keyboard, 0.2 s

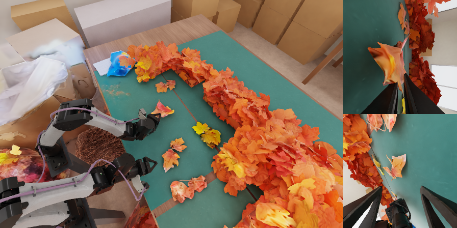R -103 748 194, 64 67 37, -69 72 -11, 70. L -74 780 487, 47 34 82, 30 -93 21, 9. Camera 838, 0 84 54, 100 0 0

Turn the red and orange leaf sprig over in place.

L> a5 r20 w10 i4 e6 j1 x3
